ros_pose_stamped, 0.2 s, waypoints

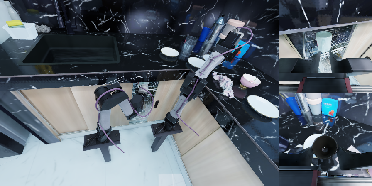R 247 -618 94, 52 -83 -20, -85 -53 0, 77. L 249 -79 -187, 91 -38 16, -39 -92 -1, 33. Camera -331 150 416, 65 -24 -72, -22 -97 11
right_pose: {position: {x: 0.2473, y: -0.6177, z: 0.0942}, orientation: {x: 0.678, y: -0.373, z: 0.554, w: 0.306}}
right_gripper: {position: 0.0774}
left_pose: {position: {x: 0.2487, y: -0.0787, z: -0.1867}, orientation: {x: 0.634, y: -0.132, z: 0.748, w: 0.146}}
left_gripper: {position: 0.0334}

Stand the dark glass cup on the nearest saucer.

right_pose: {position: {x: 0.2824, y: -0.6264, z: 0.0893}, orientation: {x: 0.673, y: -0.382, z: 0.549, w: 0.314}}
right_gripper: {position: 0.0709}
left_pose: {position: {x: 0.2493, y: -0.0783, z: -0.1867}, orientation: {x: 0.635, y: -0.132, z: 0.747, w: 0.148}}
left_gripper: {position: 0.0342}
